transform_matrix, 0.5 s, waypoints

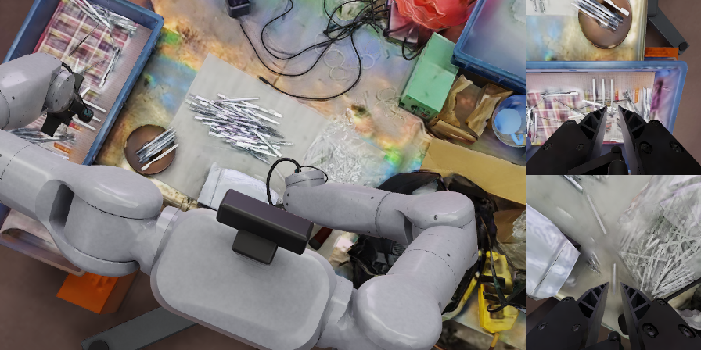R 185 -38 33, 0 0 -100, 54 -84 0, 15. L 184 512 127, 1 5 -100, -100 6 0, 16. Camera -4 -25 1641, 14 6 -99, 38 -92 0
right matrix: 0.839 0.544 -0.003 0.185 0.544 -0.839 -0.004 -0.038 -0.005 0.002 -1.000 0.033; gripper: 0.015
left matrix: -0.060 -0.998 0.006 0.184 -0.997 0.060 0.049 0.512 -0.050 -0.003 -0.999 0.127; gripper: 0.016

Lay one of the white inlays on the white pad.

right matrix: 0.839 0.543 -0.003 0.184 0.543 -0.840 -0.004 -0.038 -0.005 0.002 -1.000 0.012
left matrix: -0.059 -0.998 0.006 0.184 -0.997 0.059 0.051 0.512 -0.051 -0.003 -0.999 0.127; gripper: 0.015
